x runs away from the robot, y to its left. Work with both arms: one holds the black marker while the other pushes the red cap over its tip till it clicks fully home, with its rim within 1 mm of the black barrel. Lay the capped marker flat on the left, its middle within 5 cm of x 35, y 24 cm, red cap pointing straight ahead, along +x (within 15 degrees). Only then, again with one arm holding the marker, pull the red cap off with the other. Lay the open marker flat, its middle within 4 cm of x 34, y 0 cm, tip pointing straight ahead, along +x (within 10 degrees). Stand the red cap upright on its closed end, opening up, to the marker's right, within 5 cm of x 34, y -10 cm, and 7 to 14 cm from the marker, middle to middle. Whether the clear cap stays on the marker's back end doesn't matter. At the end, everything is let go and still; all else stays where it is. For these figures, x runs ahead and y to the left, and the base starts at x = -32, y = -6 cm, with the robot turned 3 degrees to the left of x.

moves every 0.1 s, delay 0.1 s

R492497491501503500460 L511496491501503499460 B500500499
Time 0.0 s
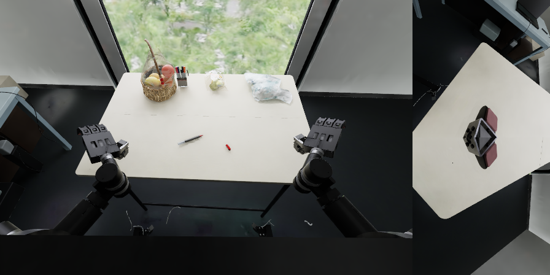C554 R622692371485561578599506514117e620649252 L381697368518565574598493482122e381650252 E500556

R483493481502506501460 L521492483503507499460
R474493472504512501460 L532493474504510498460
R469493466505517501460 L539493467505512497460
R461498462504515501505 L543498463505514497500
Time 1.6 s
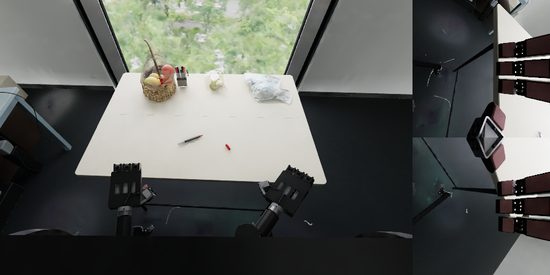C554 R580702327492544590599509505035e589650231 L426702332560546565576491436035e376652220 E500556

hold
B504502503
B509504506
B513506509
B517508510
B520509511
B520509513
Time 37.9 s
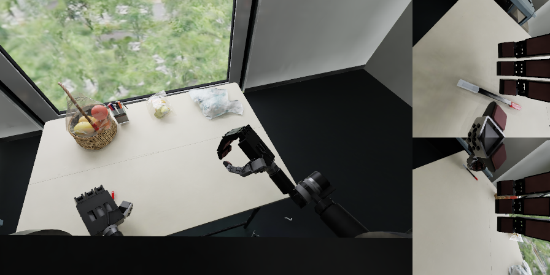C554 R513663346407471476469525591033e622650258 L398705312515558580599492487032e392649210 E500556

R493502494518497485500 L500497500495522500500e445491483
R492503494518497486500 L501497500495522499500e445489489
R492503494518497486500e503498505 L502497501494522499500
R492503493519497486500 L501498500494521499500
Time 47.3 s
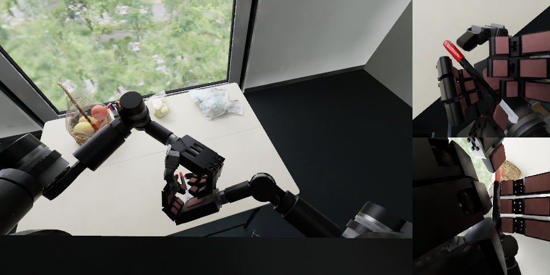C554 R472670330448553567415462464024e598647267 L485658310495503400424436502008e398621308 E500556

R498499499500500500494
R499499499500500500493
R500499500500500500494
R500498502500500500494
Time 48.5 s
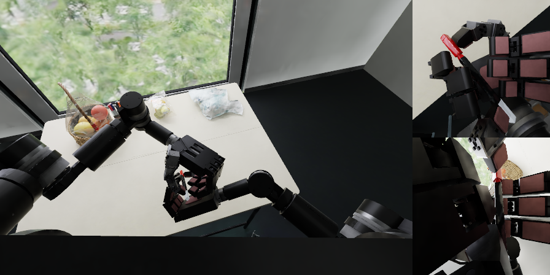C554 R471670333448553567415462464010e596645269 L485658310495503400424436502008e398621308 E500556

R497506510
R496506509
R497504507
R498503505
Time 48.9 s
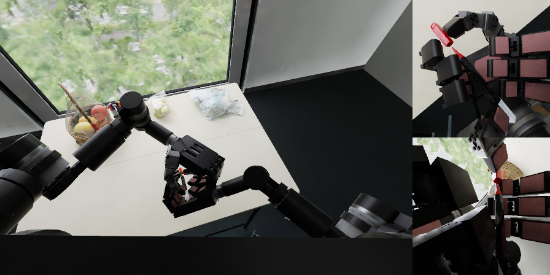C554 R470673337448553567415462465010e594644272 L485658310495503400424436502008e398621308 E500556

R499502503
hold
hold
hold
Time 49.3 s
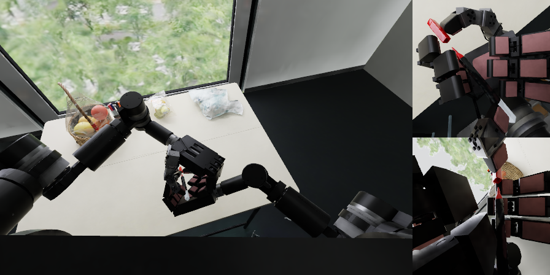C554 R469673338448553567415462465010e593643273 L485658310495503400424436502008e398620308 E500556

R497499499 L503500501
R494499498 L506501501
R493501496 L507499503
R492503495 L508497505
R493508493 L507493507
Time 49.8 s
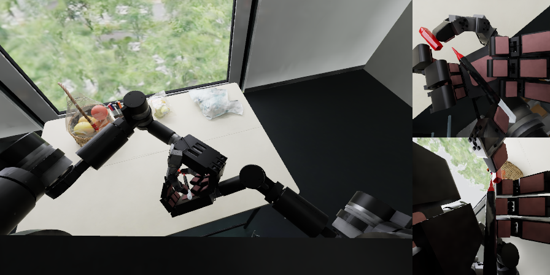C554 R466673337448553567415462465010e591643272 L488658311495503400424436502008e401619309 E500556

R495511491 L505489509
R498514491497502499500 L499485512502499499500
R501516493494504499500 L494481514503499498500
R504517496488507500500 L481489511510498494500
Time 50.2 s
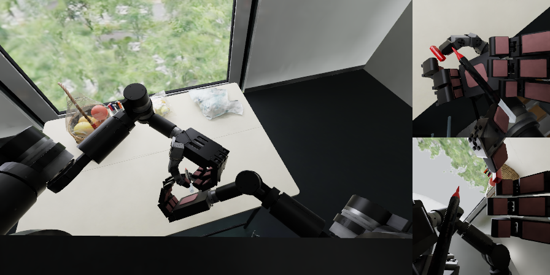C554 R465679333451556566413461469010e589644268 L488651316496505400423437500008e398617310 E500556

R507517499484510500500 L470496508516497490500
R508515500483511500500 L461507502517497488500
R508515502481512500500e503504492 L459514497518497487500
R508514504480512499500e502503495 L457519494518496488500
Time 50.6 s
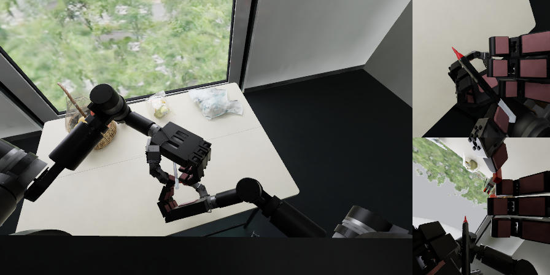C554 R469687334462574555410456497010e588646263 L473653318503532405413455482008e378624302 E500556

R509513504481512499500 L457521492519496488500
R508511505482512500500 L453524490518496488500
R508511505481512500500 L449527488516496488500
R509513505481512500500 L448529487513496491500
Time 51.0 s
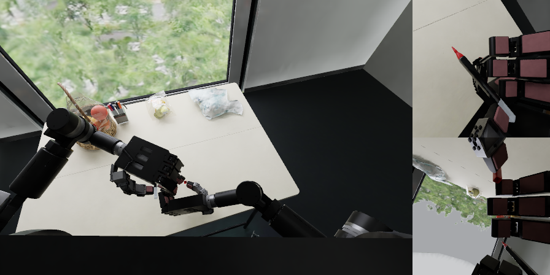C554 R473692336471587539412460524010e588646260 L456662315516554417408478468008e358633286 E500556

R508515505481512500500e496498502 L449529486510497493500
R508518506481512499500e496497505 L455527486506498495500
R508519506483511499500 L460524487503499498500
R507519505487509500500 L471518491
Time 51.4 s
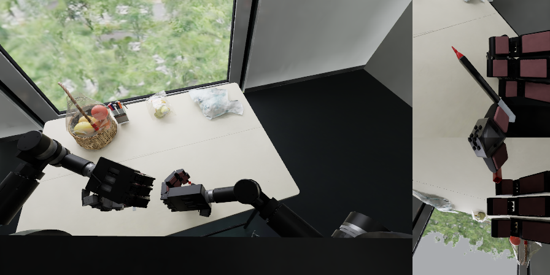C554 R477701338477596514420473553010e584645261 L434675309524564427407494463008e344635269 E500556

R505520504490507500500 L479514493500499499500
R503517502493504499500 L490507496
R501513501496502500500e502498509 L498502499
R501509501e504499508
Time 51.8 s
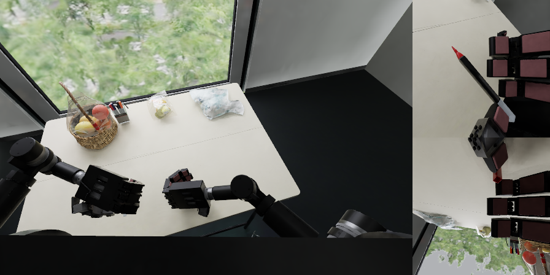C554 R479708339478597505424479561010e582644262 L428678307525564427407495463008e340635265 E500556

R502507501
R500503500
R500500500 B500500500
R500500500
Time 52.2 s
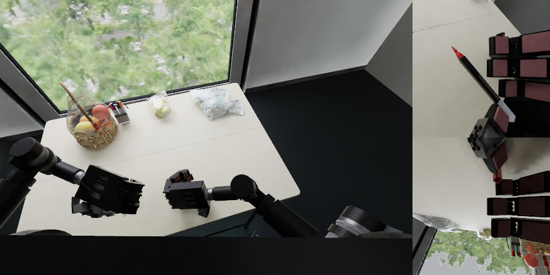C554 R479710339477597504424480562010e583644263 L428678307526564427407495463008e340635265 E500556

hold
hold
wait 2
R500500500500500500512
R501500500500500500512
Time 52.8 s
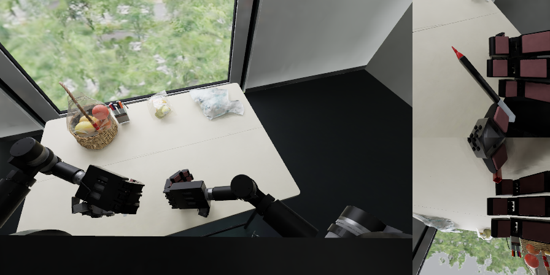C554 R479710339477597504424480562019e583644263 L428678307526564427407495463008e340635265 E500556

R502500499500500500514
R502500499500500500512
R502500499
R501500499
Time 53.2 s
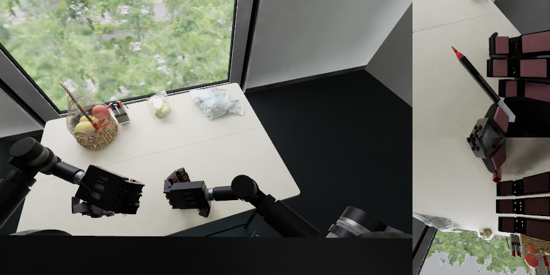C554 R479710339477597504424480562033e584644263 L428678307526564427407495463008e340635265 E500556

R501490499e509503503
R501480500e512504503
R503467502
R505457502
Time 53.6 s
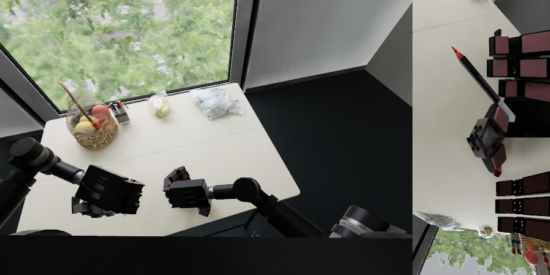C554 R480703339477597503424480562032e587645263 L428678307526564427407495463008e340635265 E500556

R526467505
R546479509
R555487511e548507504 L511508504
R555490511e550505505 L523515507
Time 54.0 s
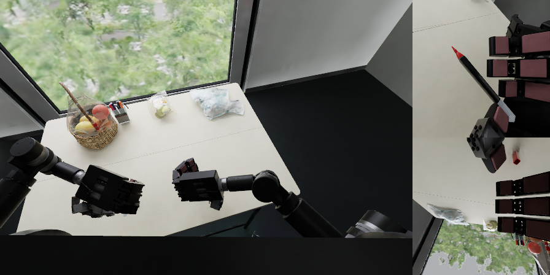C554 R496689341477597504424480562032e601648263 L430680308526564427407495463008e343636266 E500556

R557493511 L533523510
R557493511 L540530513499499500500
R549494509 L543533513
R543495508 L542536513
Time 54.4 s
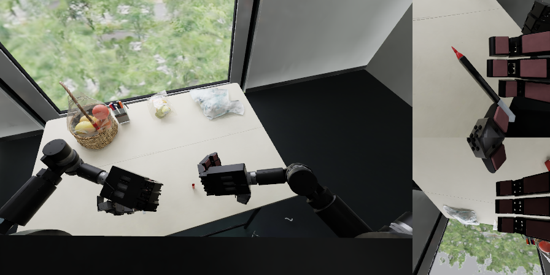C554 R517686345477597504424480562032e618649263 L444690313526563427408494462008e355639272 E500556

R534497506 L535536511
R525497505 L532534508
R512499502 L521528506
R503500501 L513521504
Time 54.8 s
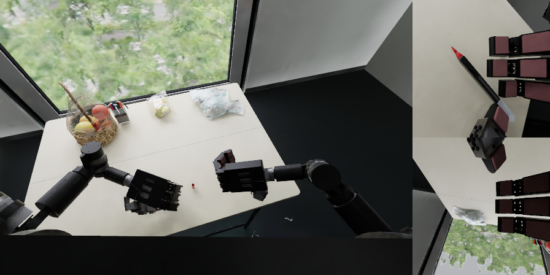C554 R530685347477597504424480562032e628648263 L459706317527563427408495462008e372641281 E500556

Re505498503 L506516502
Re505499502 L503510501
L501507501
L501505500
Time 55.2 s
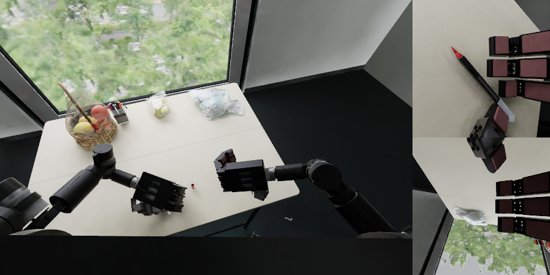C554 R530685347477597504424480562033e629647263 L461713318526563427408494462008e381640286 E500556

L500502500500499500512
L500499500500499500512
L499498499500500500515
L498497499500500500512
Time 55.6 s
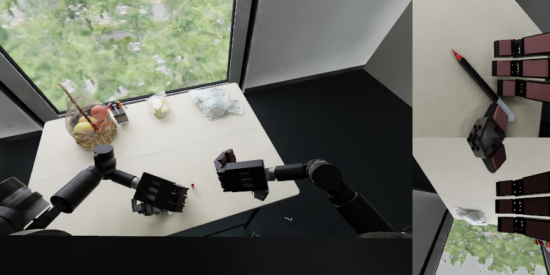C554 R530685347477597504424480562033e629647263 L461713318527563427408494461024e380640285 E500556

L494487498
L491478496
L481472490
L470468485
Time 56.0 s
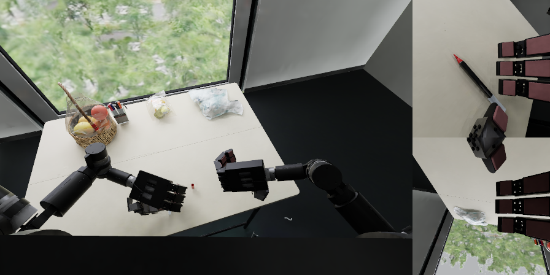C554 R530685347477597504424480562033e629647263 L458705316527563427408494461032e372641280 E500556

L463472481
L458477479
L460482481
L466486483
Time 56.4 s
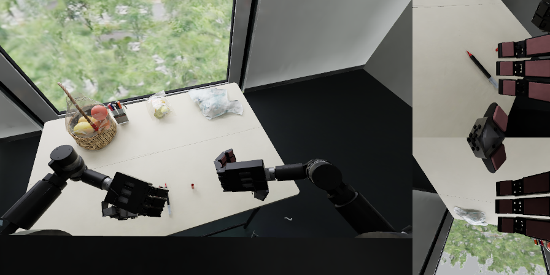C554 R530685347477597504424480562032e629647264 L440693307527563427408494461032e352640267 E500556

L473491487
L481494490
L490497494
L497500498e495497501
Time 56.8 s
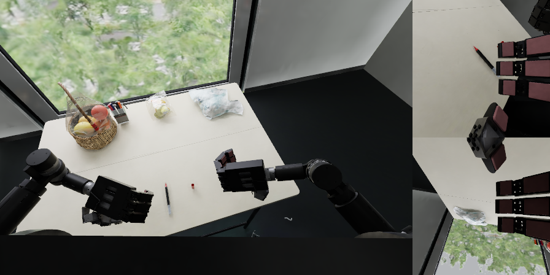C554 R530685347477597504424480562032e629647263 L431690303527563427408494461032e344638262 E500556

Le497498503
hold
hold
hold
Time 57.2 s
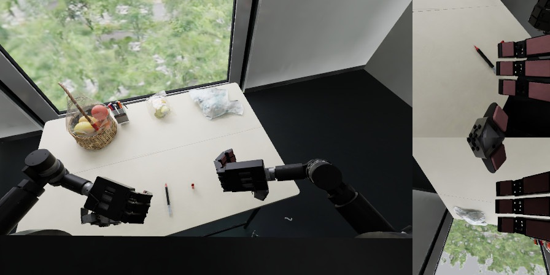C554 R530685347477597504424480562032e629647263 L431690303527563427408494461032e343637262 E500556

hold
hold
hold
hold
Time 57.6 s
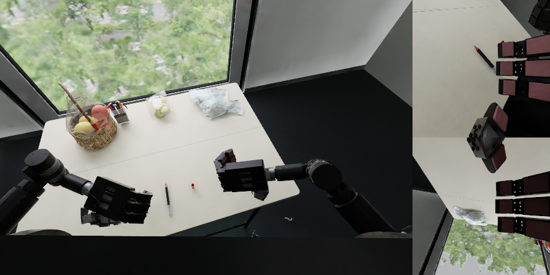C554 R530685347477597504424480562033e629647263 L431690303527563427408494461032e343637262 E500556

hold
hold
hold
hold
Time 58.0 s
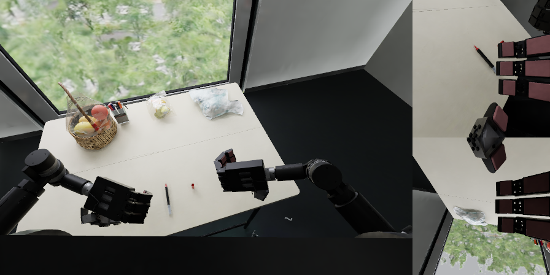C554 R530685347477597504424480562033e629647263 L431690303527563427408494461032e343637262 E500556

hold
hold
hold
hold
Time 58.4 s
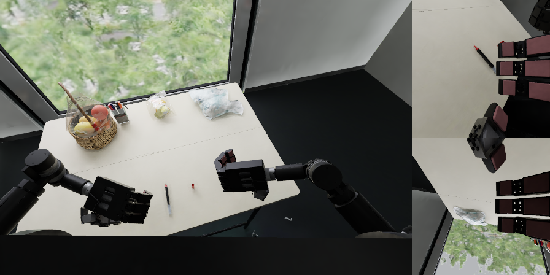C554 R530685347477597504424480562033e629647263 L431690303527563427408494461032e343637262 E500556

done
